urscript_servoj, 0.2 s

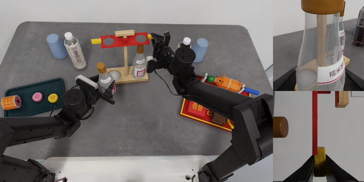R joints 22 98 55 46 -6 -90, 487 -95 258, 89 46 0, 0 0 100, 14. L joints -31 90 25 55 -2 2, 360 86 143, 85 -49 -21, -50 -86 -1, 58. Camera -2 -12 747, 46 -3 -89, -1 -100 3
servoj([0.3761, 1.7171, 0.9686, 0.7968, -0.1064, -1.5781]) # right
rq_move(215) # right
servoj([-0.5494, 1.5753, 0.4449, 0.9552, -0.0298, 0.0312]) # left
rq_move(95) # left

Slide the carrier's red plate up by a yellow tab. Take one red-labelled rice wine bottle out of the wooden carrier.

rq_move(255) # right
servoj([-0.7183, 1.5456, 0.3742, 0.9161, -0.2058, -0.0275]) # left
rq_move(207) # left
